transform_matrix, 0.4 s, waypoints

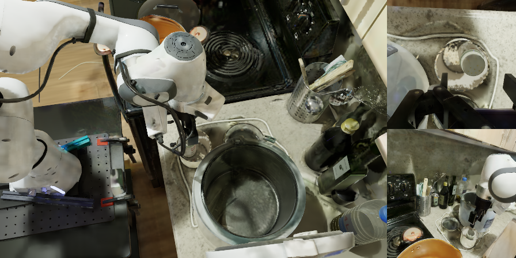R 415 -14 177, 0 -1 -100, -6 100 -1, 71. Camera 361 -405 989, 8 43 -90, 98 -18 0
matrix: -0.998 -0.056 -0.003 0.415 -0.056 0.998 -0.011 -0.014 0.003 -0.011 -1.000 0.177; gripper: 0.071

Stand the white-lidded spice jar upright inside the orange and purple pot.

matrix: -0.999 -0.044 0.003 0.417 -0.044 0.999 -0.003 -0.007 -0.003 -0.004 -1.000 0.097; gripper: 0.072
